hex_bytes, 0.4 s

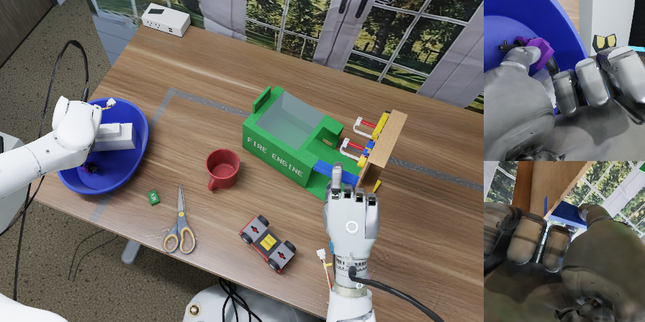R 183 724 347, 18 34 92, -19 93 -31, 6, tips -50 -154 229, -49 -169 231, -23 -142 136, -2 -144 133, 17 -151 126. L -424 954 514, -39 79 -47, -59 17 79, 5, tips -72 155 214, -73 170 216, -45 148 126, -24 150 123, -4 157 116. Camera 1034, 0 89 46, 100 0 0

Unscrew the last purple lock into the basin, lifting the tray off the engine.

83B7ED8467CA8198F0FFF8008008008008008008008008008008008008008008007CC86E8738167897BDFFF800800800800800800800800800800800800800800800
